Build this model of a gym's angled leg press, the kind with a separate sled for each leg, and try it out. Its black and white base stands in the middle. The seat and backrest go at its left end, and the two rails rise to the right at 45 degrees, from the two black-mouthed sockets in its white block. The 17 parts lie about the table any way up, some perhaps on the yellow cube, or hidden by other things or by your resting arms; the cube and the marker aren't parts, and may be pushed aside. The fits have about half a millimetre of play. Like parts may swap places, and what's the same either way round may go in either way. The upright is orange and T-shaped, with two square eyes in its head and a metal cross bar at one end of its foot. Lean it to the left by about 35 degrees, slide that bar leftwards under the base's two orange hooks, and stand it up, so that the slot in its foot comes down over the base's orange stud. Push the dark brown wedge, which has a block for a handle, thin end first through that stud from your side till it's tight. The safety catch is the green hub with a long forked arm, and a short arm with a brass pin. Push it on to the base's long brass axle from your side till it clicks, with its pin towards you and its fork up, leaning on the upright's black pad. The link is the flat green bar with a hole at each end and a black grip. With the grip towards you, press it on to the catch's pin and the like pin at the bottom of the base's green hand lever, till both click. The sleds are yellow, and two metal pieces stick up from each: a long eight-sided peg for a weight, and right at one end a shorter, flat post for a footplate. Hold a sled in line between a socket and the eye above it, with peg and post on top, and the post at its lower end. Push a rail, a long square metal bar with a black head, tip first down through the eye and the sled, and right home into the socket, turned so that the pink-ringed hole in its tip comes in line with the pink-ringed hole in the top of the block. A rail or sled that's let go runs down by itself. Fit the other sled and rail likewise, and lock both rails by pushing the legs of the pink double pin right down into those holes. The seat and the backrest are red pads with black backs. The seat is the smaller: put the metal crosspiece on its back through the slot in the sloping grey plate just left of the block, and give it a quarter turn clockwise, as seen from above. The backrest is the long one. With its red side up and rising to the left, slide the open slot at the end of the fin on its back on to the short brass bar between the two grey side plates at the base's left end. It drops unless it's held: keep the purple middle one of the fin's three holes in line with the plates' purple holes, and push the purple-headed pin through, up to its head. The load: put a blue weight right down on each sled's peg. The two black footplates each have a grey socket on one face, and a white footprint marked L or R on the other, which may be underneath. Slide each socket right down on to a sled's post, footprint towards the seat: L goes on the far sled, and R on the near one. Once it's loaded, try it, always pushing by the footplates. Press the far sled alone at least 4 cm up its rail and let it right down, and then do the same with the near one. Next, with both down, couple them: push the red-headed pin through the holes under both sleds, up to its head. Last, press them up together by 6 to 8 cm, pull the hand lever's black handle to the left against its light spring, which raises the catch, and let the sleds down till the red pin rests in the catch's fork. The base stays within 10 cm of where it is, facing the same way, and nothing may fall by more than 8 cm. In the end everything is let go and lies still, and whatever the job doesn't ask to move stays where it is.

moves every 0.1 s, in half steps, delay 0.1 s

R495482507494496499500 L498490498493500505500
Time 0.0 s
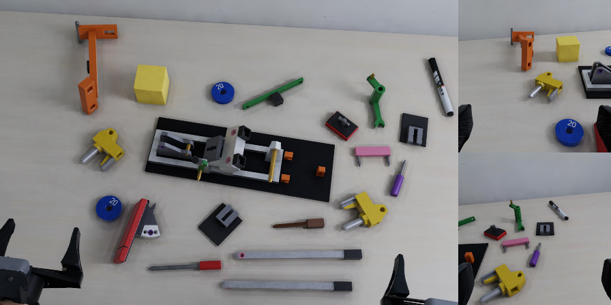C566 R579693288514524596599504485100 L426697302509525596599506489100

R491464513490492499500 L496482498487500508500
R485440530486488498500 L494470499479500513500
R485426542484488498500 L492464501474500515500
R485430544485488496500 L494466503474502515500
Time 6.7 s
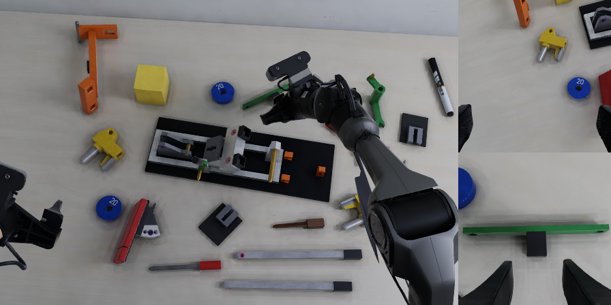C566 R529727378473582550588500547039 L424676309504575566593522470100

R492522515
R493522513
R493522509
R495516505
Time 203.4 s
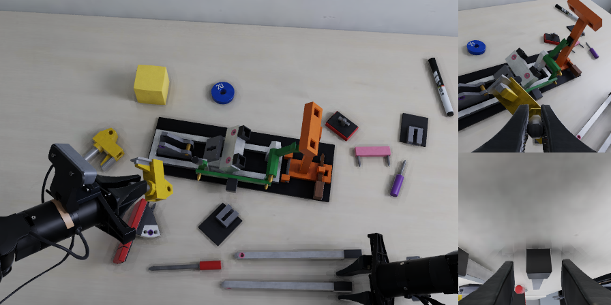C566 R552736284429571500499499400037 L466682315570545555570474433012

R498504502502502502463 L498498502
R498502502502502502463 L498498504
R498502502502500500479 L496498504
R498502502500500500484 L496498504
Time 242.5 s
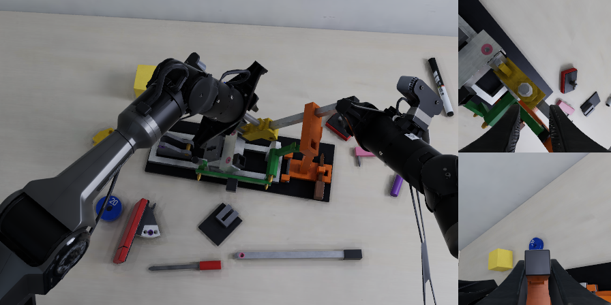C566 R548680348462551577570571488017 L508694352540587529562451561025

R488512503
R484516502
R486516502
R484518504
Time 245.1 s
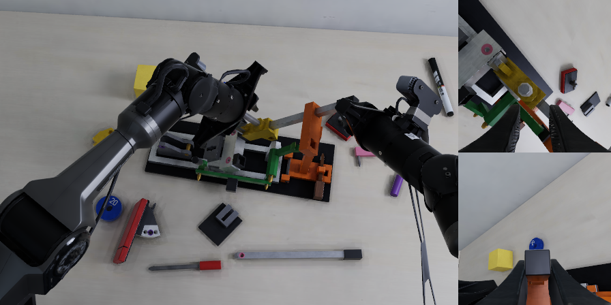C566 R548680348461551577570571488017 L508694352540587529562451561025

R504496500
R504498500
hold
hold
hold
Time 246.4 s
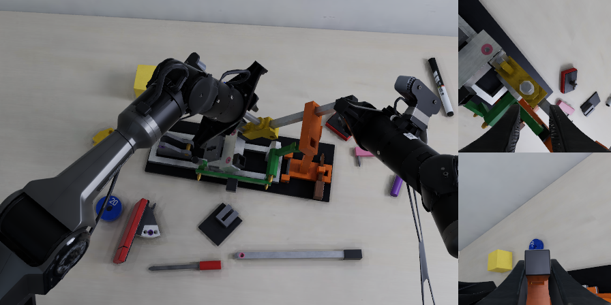C566 R547680349462550577570571489017 L508694352540587529562451561025

R484520502
R486518502498500498490
R486518500
R486520500
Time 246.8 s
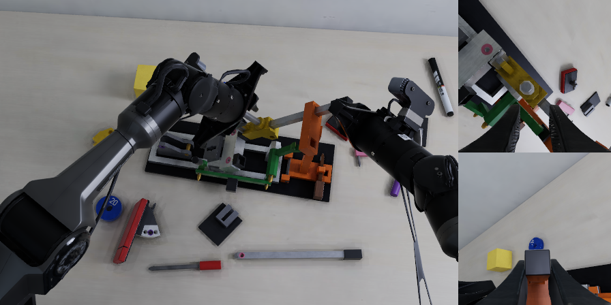C566 R546682349461551577570570489017 L508694352540587529562451561025

R486518500
R486520500
R484522502
R486520502
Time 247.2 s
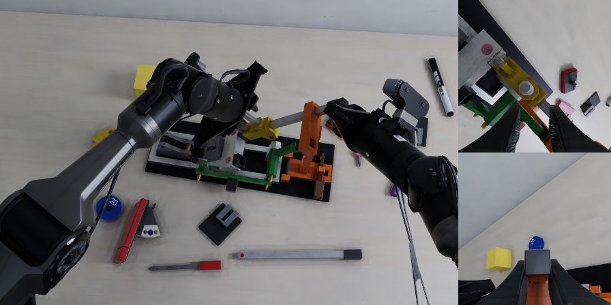C566 R544683349461551577570570489017 L508694352540587529562451561025

R486522502496500498490
R486522500494498497490
R488520499
R484520500496498498490
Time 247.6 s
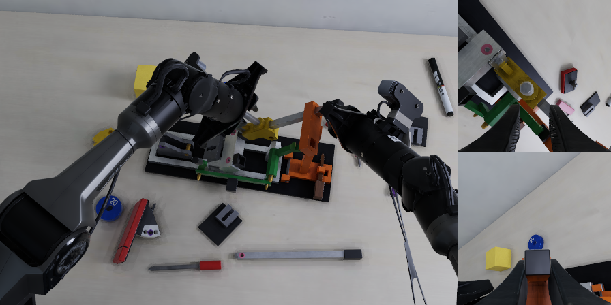C566 R543685349462551577569571487017 L508694352540587529562451561025

R480524498500496498490
R482524498500498500490
R481526496
R481526496
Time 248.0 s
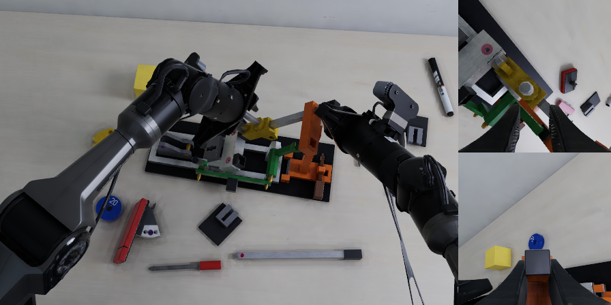C566 R541686350461551577570571488017 L508694352540587529562451561025

R485520496
R485520496496498498490
R500500500500500500490
hold
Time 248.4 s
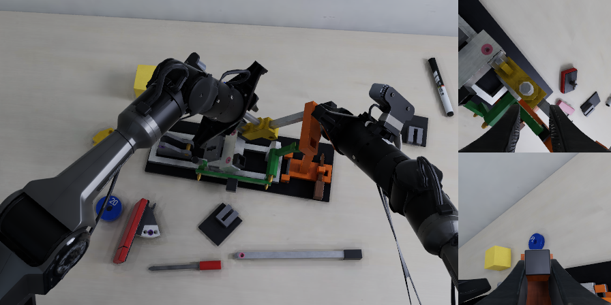C566 R541687350461551577569571488017 L508694352540587529562451561025

hold
R496502498
R496494500502500500490
R498486500
R498488500504500500514
R498488502504500500511
R498488500504498500508
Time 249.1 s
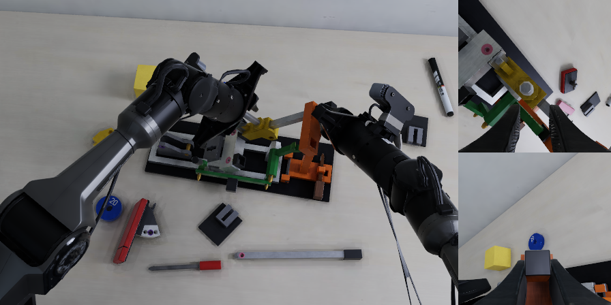C566 R541687350462551577569571488022 L508694352540587529562451561025

R498490500
R496492500
R496492498
R505488487
R507484477
R509486473500500498500
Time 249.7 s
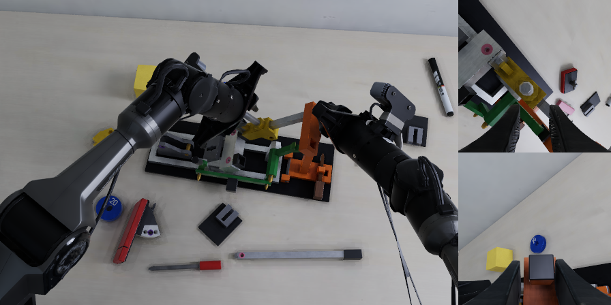C566 R541685350462549578569571489027 L508694352540587529562451561025

R509494471
R507498473
R507498475
R507500475
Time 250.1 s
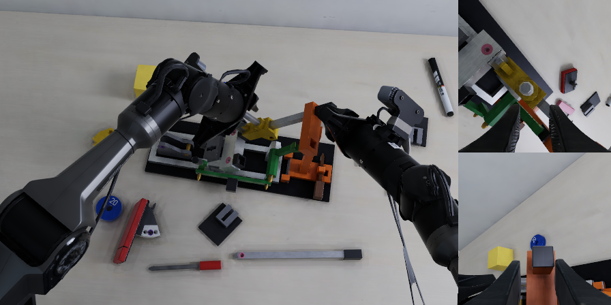C566 R543683347462550578570571489027 L508694352540587529562451561025

R506502479
R504502479
R504502479
R502502482
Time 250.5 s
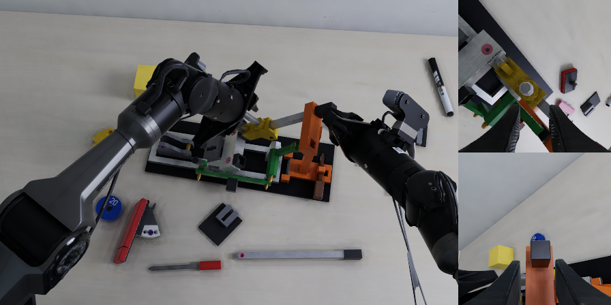C566 R544682345462549578569571489027 L508694352540587529562451561025

R500504486
R501506490
R499506490
R499506490
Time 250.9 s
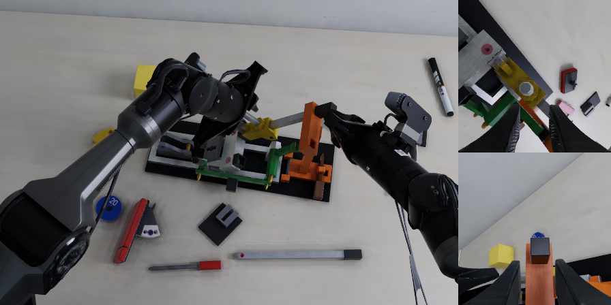C566 R544682344462549578569571489027 L508694352540587529562451561025

R499506490
R499506492
R499506492
R499506492
R499506492
R499506492
R499506492
R497506492
R497506492
R499504494
R500502496
hold
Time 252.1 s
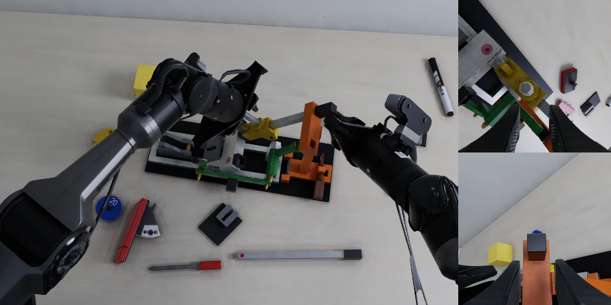C566 R544682343462550578569571488027 L508694352540587529562451561025

hold
L505504487502506502500
L509508477504514504500
L517514460509526507507
L524516449513536507507
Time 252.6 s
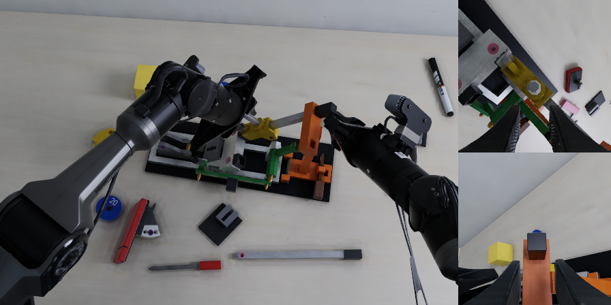C566 R544682343462550578569571488027 L507695350540588528565452559026

L529520438515544508500
L529522436515548508500
L530524434515548508500
L530524432515548508500
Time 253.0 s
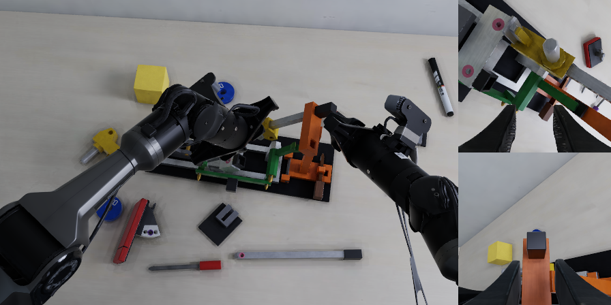C566 R544683343462550578570571489027 L510699340540588524580453539031

L528526432513548509500
L528528432513548509500
L527530436511548509500
L527532438511548507500
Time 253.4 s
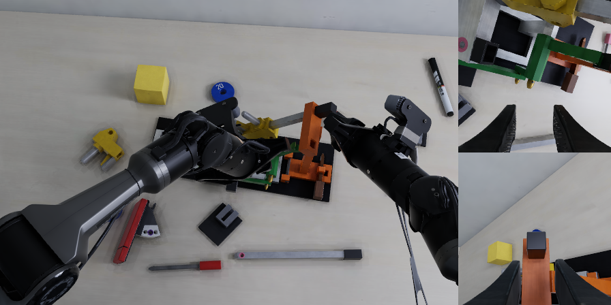C566 R544683343462550578570571489027 L513705329540590518590458513031

L523530443511548507500
L522530445513548509500
L522526451513548509500
L523524455513548509500
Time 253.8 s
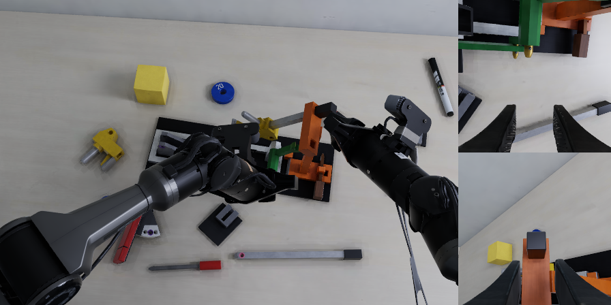C566 R544683343462550578570571489027 L515710320539591512592463487031

L519526459513548509500
L518530462513548511500
L516534464513548511500
L514536466514548512500
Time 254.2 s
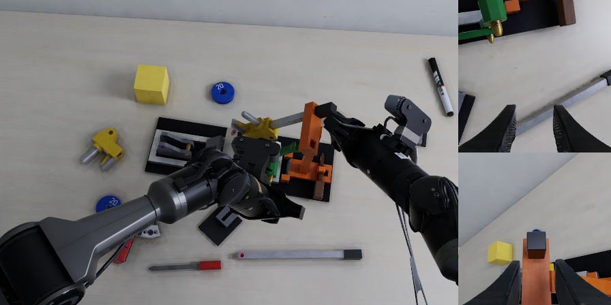C566 R544683343462550578570571489027 L518712313538592508586468461031

L513536470514548512500
L513534472514548512500
L513532474512550513500
L513530474512550513500
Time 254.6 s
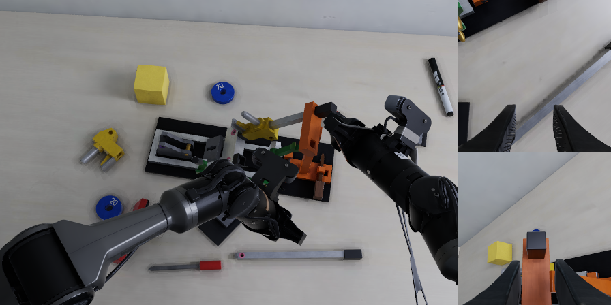C566 R544683343462550578570571489027 L520716309535594506575476438031

L515526476512550513500
L515524476511550511500
L514524478511550511500
L514524480511550511500
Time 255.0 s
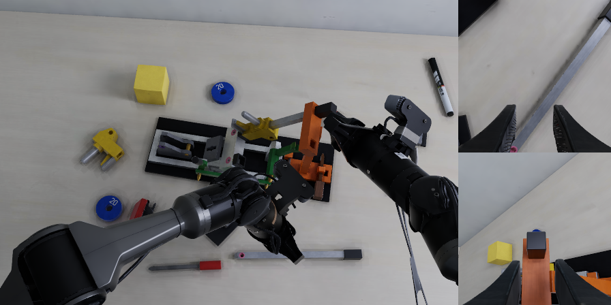C566 R544683343462550578570571489027 L522719306530595503557484419031

L514524480512550513500
L514524482512550513500
L512524482511548511500
L510522485509544509500
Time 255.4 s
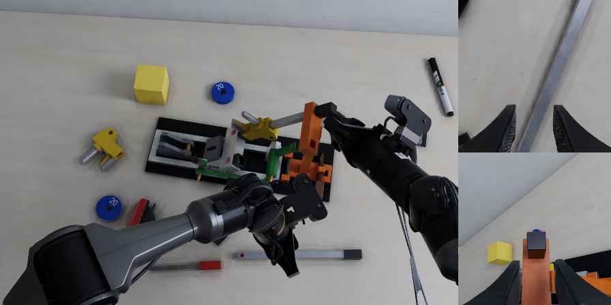C566 R544683343462550578570571489027 L524722303526597502534492406031

L509518487507534507500
L509516487505530507500
L509516487505530507500
L509516489505528507500
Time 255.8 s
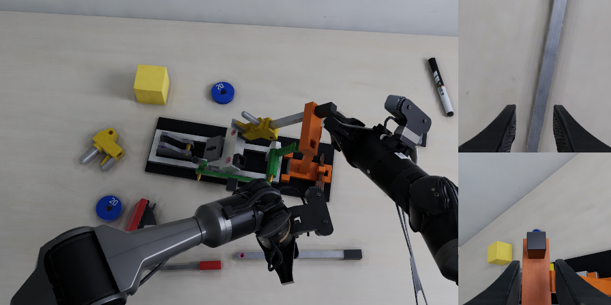C566 R544683343462550578570571489027 L525724302523597501516497401031

L507516489505526507500
L505514491503518506500
L503512492500514504500
L503510494500508504500
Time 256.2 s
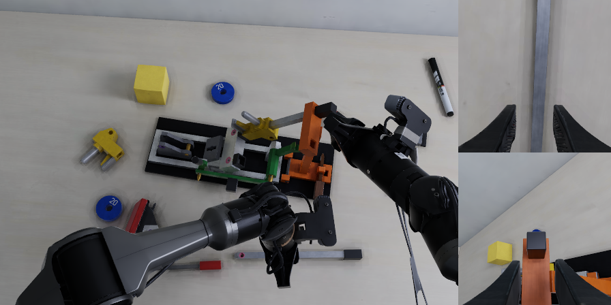C566 R544683343462550578570571489027 L525725301521598501505500400031

L503510494500506502500
L504510496
L504510496
L504510496
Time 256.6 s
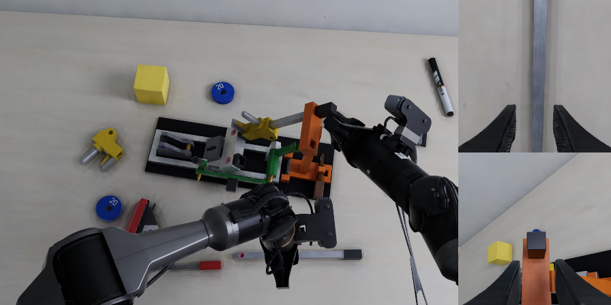C566 R544683343462550578570571489027 L525725301521598501503500400031

L504510496
L504510496
L504510496
L504508498
L502504498
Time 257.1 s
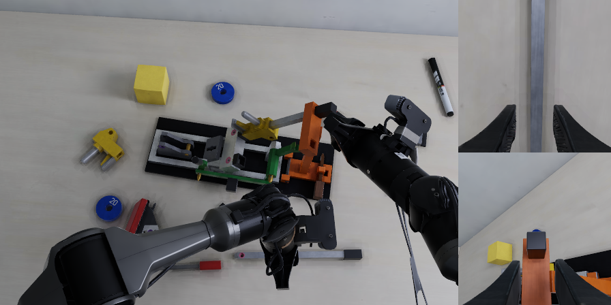C566 R544683343462550578570571489027 L525726300520598500502500400031

L502500500
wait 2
L506514499
L510528501
L510526501
L508528501
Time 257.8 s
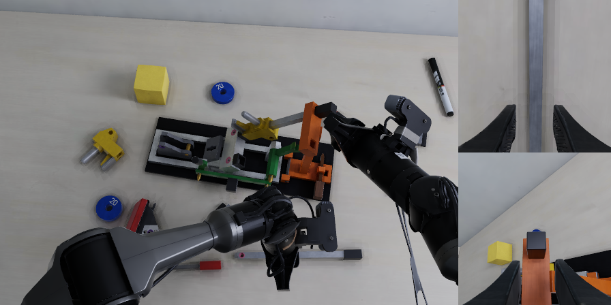C566 R544683343462550578570571489027 L526728300519598500501500400031

L508524499
L506520499
L504520498
L504520498
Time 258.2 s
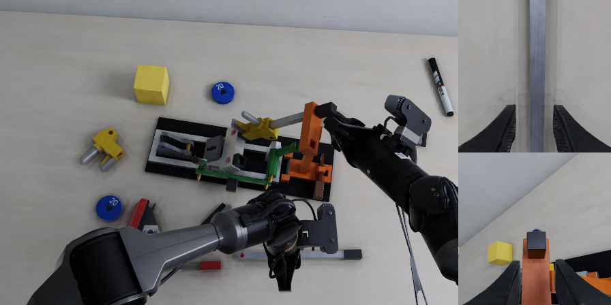C566 R544683343462550578570571489027 L527732300520598501501500400031

L502520498
L502522498
L502522498
L502518498
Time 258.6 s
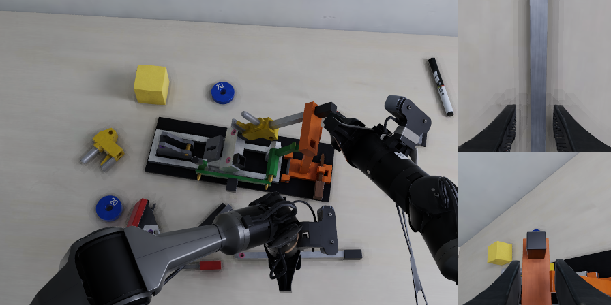C566 R544683343462550578570571489027 L528734300520598501501501400031

L502512496
L502508496
L500506496
L500504496
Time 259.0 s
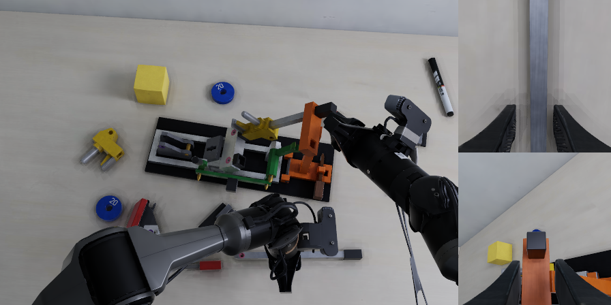C566 R544683343462550578570571489027 L528736300520598501501501400031

L500504496
L500504496
L500504496
L500504496
L500504498
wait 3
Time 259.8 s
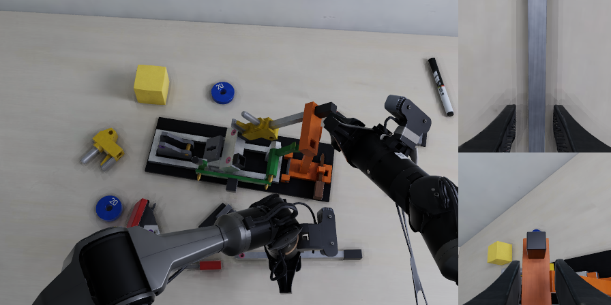C566 R544683343462550578570571489027 L528736300520598500501500400031

L500502500498500500469
L500502500498500500469
L500500500500500500483
L500500500500500500489
